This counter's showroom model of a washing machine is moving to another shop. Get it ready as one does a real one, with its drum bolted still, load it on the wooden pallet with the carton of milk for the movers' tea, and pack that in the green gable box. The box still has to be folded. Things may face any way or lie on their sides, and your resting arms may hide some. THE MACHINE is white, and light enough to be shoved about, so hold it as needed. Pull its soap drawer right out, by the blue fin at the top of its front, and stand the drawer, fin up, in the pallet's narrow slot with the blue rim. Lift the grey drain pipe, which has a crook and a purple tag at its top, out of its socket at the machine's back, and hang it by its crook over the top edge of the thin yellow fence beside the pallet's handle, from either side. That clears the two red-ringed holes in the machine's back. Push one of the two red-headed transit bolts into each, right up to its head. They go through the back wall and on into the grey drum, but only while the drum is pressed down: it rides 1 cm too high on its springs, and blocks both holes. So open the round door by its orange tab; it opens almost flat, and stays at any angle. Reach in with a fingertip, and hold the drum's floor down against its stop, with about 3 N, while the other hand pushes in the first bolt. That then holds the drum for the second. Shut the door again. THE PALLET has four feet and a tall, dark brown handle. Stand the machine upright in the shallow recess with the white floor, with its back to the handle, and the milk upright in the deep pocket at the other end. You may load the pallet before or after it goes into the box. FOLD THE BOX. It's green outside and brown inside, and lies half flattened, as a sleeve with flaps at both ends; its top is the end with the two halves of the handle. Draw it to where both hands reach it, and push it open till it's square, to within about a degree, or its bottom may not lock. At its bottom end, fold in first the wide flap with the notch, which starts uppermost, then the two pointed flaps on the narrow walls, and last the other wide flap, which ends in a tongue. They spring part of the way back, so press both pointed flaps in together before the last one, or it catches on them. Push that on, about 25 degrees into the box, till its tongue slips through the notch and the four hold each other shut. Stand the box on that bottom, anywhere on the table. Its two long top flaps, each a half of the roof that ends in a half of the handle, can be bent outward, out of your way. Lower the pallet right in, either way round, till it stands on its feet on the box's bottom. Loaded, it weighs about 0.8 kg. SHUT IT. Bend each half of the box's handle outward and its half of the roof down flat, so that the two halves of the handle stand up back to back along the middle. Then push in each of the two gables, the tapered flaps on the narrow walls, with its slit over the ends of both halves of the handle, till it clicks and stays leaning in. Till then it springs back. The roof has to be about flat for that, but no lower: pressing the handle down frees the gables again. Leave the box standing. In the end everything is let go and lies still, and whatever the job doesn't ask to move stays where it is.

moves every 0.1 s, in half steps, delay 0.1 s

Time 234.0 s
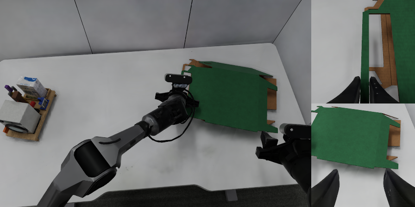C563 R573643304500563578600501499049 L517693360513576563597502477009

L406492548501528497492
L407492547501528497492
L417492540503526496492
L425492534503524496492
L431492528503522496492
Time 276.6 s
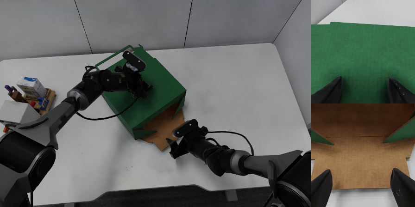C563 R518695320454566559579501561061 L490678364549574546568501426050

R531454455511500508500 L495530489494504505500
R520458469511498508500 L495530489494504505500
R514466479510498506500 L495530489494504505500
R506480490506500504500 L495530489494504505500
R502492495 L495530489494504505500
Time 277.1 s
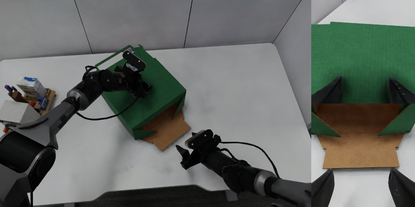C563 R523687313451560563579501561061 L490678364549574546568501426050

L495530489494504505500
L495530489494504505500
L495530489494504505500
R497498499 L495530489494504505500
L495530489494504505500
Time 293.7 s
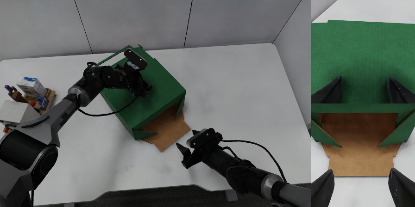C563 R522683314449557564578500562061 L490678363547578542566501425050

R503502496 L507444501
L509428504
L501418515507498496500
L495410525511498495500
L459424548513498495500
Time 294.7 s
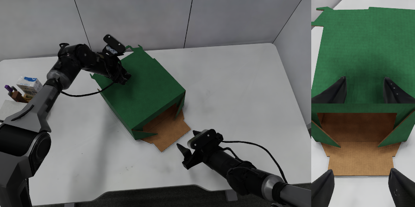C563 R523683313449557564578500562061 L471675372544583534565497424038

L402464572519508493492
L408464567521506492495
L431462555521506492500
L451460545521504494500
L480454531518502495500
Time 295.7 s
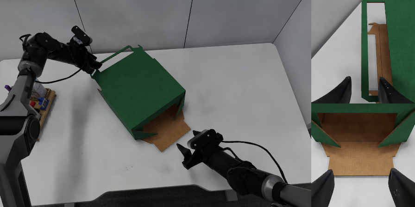C563 R523683313449557564578500562061 L448678383550580534560497420029

L505452520514498497500
L503452519514498497500
L503452519514498497500
L503452519515498499500
L505452520517498498500
L503452519516498496500
L503452519515498499500
L503454519514496497500
L500500500500500500500
hold
L502492504
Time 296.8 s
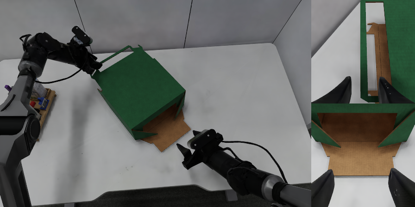C563 R523683313449557564578500562061 L448680383550580532559495420029

L503478510506498499500
L502466513511498499500
L501464515511498499500
L501464515511498499500
L501462515513498498500
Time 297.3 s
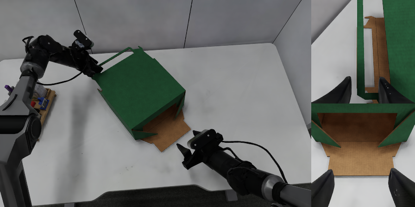C563 R523683313449557564578500562061 L448682382550581530559493419029

L500462518513498500500
L502462517513498500500
L501462515513498498500
L501462515513498498500
L501462515513498498500
L504460516513498498500
L504460516513498498500
L502460517513498498500
L502460517513498498500
L502460517513498500500
L502458517513498500500
L502458517513498498500
L502460517513498498500
L502460517513498500500
L503458519513498500500
L503460519513496500500
L500458518513496500500
L500458518513496500500
L503454519512496492500
L506442524509494482500
L509436527506492477500
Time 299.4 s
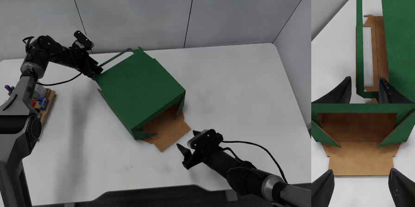C563 R523683313449557564578500562061 L448682382552580529559491420029

L506440526509492482500
L505446522511494490500
L505452520513496495500
L505454518513496495500
L505454518513496495500
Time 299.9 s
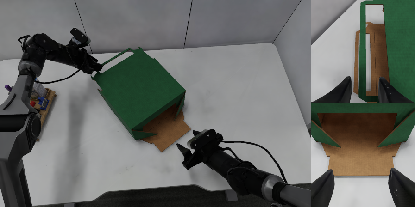C563 R523683313448557564578500562061 L448681383556578529560486421029

L505454518513498495500
L505456518513498498500
L505456518513498498500
L505454518514496497500
L503456519514496497500
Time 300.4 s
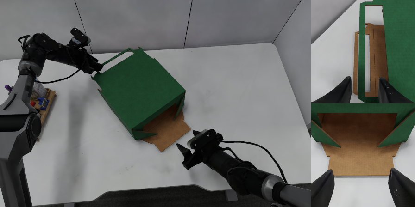C563 R523683313448557564578500562061 L448681383556578528560485421029

L503456519514496497500
L502454517513498498500
L504454516513498498500
L502454517514498497500
L503456519514496497500
L500500500500500500500
L500500500
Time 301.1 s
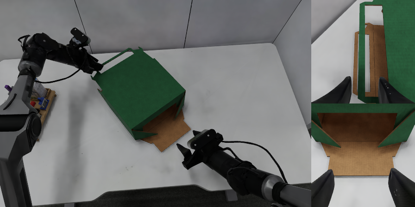C563 R523683313448557564578500562061 L448681383556578528560485421029

L502492504
L501478506506500499500
L502468508509500500500
L503466510509500500500
L501464511511500499500
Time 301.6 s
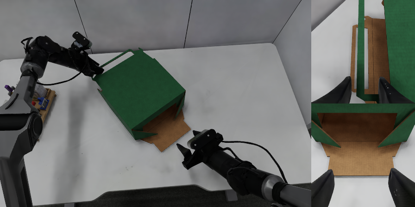C563 R523683313448557564578500562061 L448685381556579525560482422029

L501464511511500499500
L502446513515498499500
L500430513517496498500
L497414517521494498500
L497398520526494498500
L496392522528494497500
L497394520528494497500
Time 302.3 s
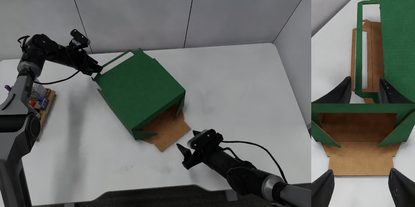C563 R523683313448557564578500562061 L448679381556578528560485421029

L497394520528492497500
L497392521529492496500
L499408521525492496500
L499426521521492496500
L500440518519494497500
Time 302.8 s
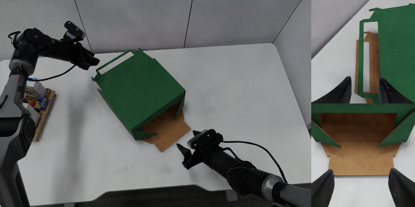C563 R523683313448557564578500562061 L447671382556576534561490421029

L500442518516494496500
L500444518517494498500
L500442518517494498500
L500442518519496497500
L500442518519496497500
L500442518517496498500
L500442518517494498500
L500442518517496498500
L502442517519496497500
L502442517519496497500
L500500500500500500500
hold
L501490502
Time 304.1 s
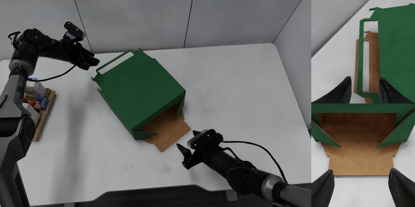C563 R523683313448557564578500562061 L447672381556576533562488422029

L500478509507498501500
L499468512511498499500
L500464513511498499500
L500464513513498498500
L501462515513498498500
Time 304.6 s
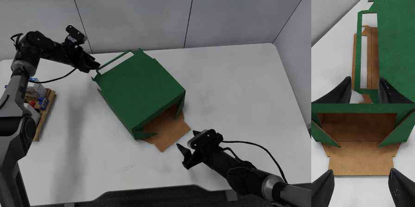C563 R523683313448557564578500562061 L447675380556577530561486422029

L499462516513498500500
L501462515513498498500
L501460515513498498500
L501460515513498500500
L501460515513498500500
L500460518513498500500
L500460518513498498500
L502460517513498498500
L501458515513496500500
L499456516515496499500
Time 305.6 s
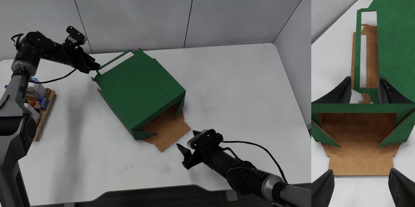C563 R523683313448557564578500562061 L447676380556578529561485422029

L500458518515496499500
L501456515513498500500
L502452517515498499500
L502452517515498499500
L500452518515498499500
L500452518515498499500
L500452518515496499500
L501452520515496499500
L501452520515496499500
L500452518515498499500
L500452518515498499500
L500452518515498499500
L501452520515496499500
L501452520515496499500
L501452520515496499500
L500452518515498499500
L500452518515498499500
L501452520515496499500
L501452520515496499500
L501452520515498499500
L500454518515498499500
L500454518515498499500
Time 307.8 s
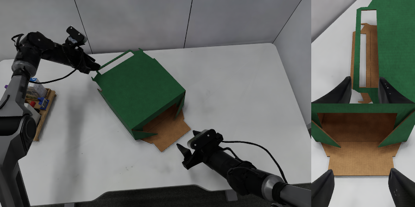C563 R523683313448557564578500562061 L447676380556578529561485422029

L500456518515496499500
L500456518515496499500
L500456518515496499500
L501456515513498500500
L501454515513498500500
L501454515515498499500
L500454518515498499500
L500454518515496499500
L502454517515498499500
L502454517515498499500
L501454515515498499500
L502454517515498499500
L502454517515498499500
L501454515515498499500
L501454515515498499500
L501454515513498500500
L501454515513498498500
L502454517514496497500
L500454518515496499500
L500454518515496499500
L501456515514498497500
L501456515513498500500
L501456515513496500500
L502454517514496497500
L502454517515498499500
L501456515513498500500
L501454515513498498500
L502454517514496497500
L502454517515496499500
L502456517515496499500
L503456514513498498500
L502454517515498499500
L502452517515498499500
L500452518515496499500
L505462520517498498500
L510486524525498496500
L512508528529498496500
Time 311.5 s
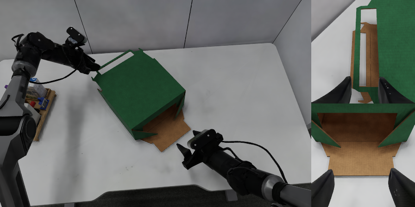C563 R523683313448557564578500562061 L447677379556578528560485422029

L508506529532496497500
L506478530529494499500
L506454529524496499500
L505442527521496501500
L506440524520496499500
